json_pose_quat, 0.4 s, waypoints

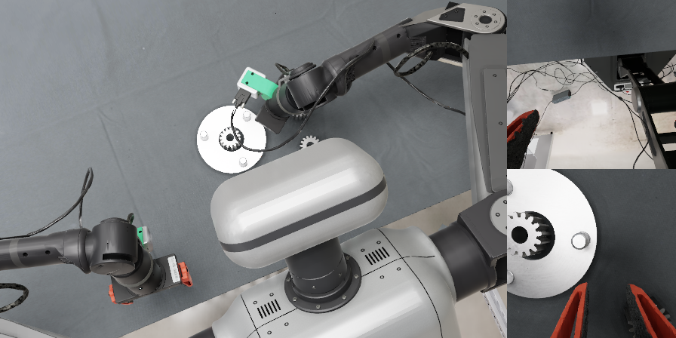R 368 -86 67, 23 19 -95, 60 -80 -1, 29. L 129 229 166, -29 -4 -96, -11 -99 7, 97. Camera 67 83 1316, 16 -7 -98, -40 -92 0
{"right": {"position": [0.368, -0.086, 0.067], "rotation": [0.055, -0.938, -0.311, -0.143], "gripper": 0.029}, "left": {"position": [0.129, 0.229, 0.166], "rotation": [0.027, 0.987, -0.059, -0.144], "gripper": 0.097}}

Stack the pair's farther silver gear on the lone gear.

{"right": {"position": [0.366, -0.146, 0.054], "rotation": [0.033, -0.958, -0.253, -0.128], "gripper": 0.028}, "left": {"position": [0.128, 0.229, 0.166]}}
